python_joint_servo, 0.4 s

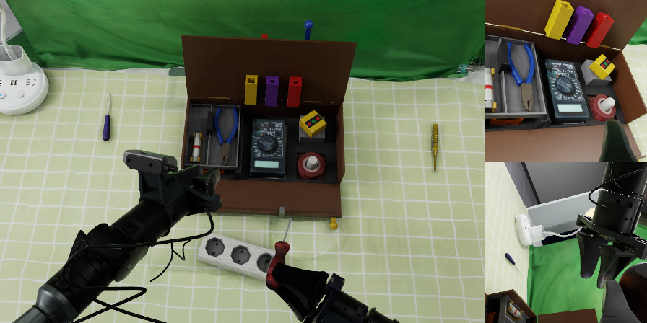R joints 42 59 -18 -32 -44 -51, 179 -31 270, 46 89 0, 21 -12 97, 25. L joints -33 73 -52 1 10 -30, 341 93 253, 75 -47 -47, -26 -85 45, 36. Camera 11 9 1027, 42 3 -91, 7 -100 0
right.servo_j([0.725, 1.031, -0.308, -0.564, -0.770, -0.888])
right.gripper.move(0.025)
left.servo_j([-0.584, 1.277, -0.899, 0.023, 0.177, -0.527])
left.gripper.move(0.036)

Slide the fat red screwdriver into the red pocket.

right.servo_j([0.657, 1.104, -0.444, -0.567, -0.618, -0.688])
right.gripper.move(0.014)
left.servo_j([-0.408, 1.410, -0.785, 0.205, -0.246, -0.391])
